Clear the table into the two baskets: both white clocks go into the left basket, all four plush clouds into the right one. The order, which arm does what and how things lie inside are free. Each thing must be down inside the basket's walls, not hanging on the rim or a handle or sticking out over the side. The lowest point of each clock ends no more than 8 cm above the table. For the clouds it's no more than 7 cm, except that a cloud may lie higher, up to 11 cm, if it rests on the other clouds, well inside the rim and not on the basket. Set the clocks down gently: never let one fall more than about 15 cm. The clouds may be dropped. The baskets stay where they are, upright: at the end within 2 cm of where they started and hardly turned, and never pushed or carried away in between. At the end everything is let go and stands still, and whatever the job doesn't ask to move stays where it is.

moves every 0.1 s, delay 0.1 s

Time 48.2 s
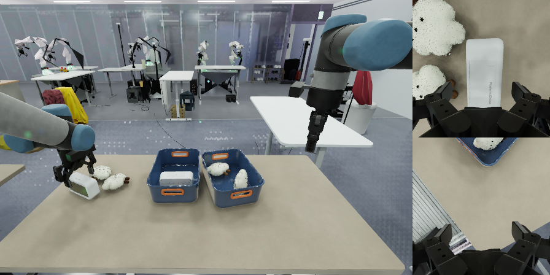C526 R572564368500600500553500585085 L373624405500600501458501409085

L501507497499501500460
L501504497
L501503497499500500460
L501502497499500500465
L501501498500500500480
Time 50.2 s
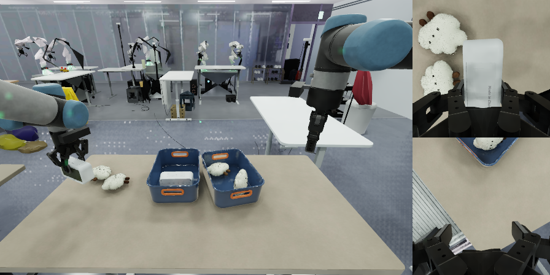C526 R572564368500600500553500585085 L373606404500600500457500410043

L500497502
hold
hold
hold
L500502499
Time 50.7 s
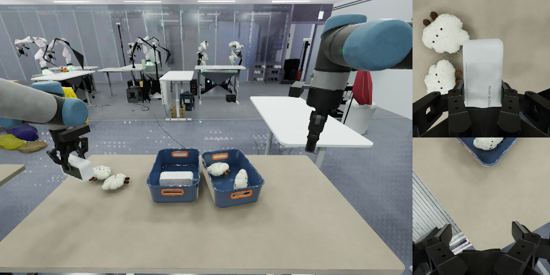C526 R572564368500600500553500585085 L373605404500600500457500410043

L500502499
L500502499
L500502499
L500502499
L500502499
L500502499
L500502499
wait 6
L508498507
L532494524
L568488547500501500490
L612482569500503500490
L600484560
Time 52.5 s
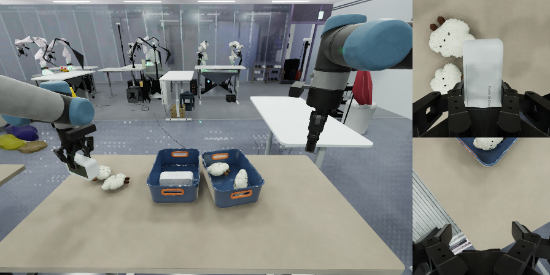C526 R572564368500600500553500585085 L382604411500600500457500410043

L634482566500503500490
L604487547
L635486548500503500490
L605489534
L634488532
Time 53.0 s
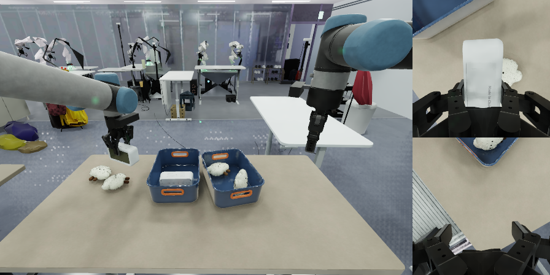C526 R572564368500600500553500585085 L418600427500600499454499411043

L604491521
L624491517501502500490
L626492510
L600494506
L582495502500502500490
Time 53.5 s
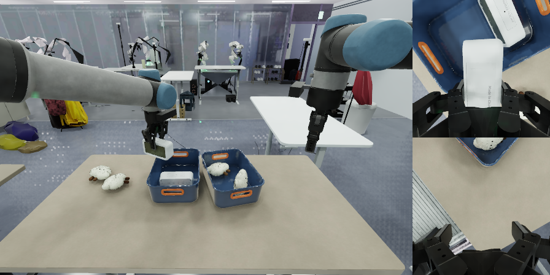C526 R572564368500600500553500585085 L454598433500600500453500412043

L553496501
L532497500
L518497500
L509498501
L505498501
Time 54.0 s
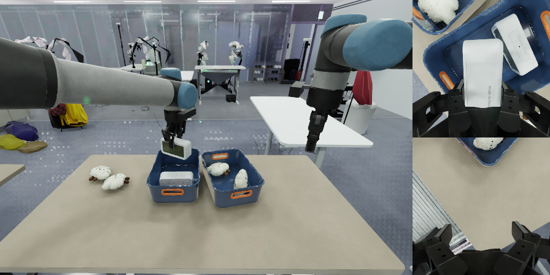C526 R572564368500600500553500585085 L466597432500600499451499413043

L503498501
L502498501
hold
hold
hold
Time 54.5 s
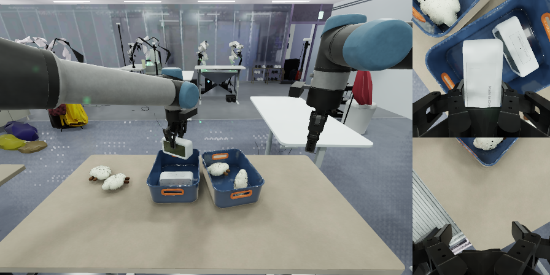C526 R572564368500600500553500585085 L467597433500600500451499413043

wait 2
L499506500
L499511499
L499516499
L498520499
L498523499
L498524499
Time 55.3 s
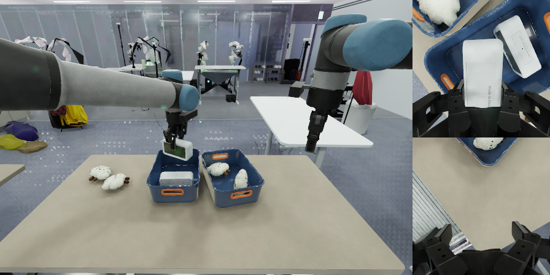C526 R572564368500600500553500585085 L467600433500600500451500413043

L499525499
L499525499
L499525498
L498525498
L498525498
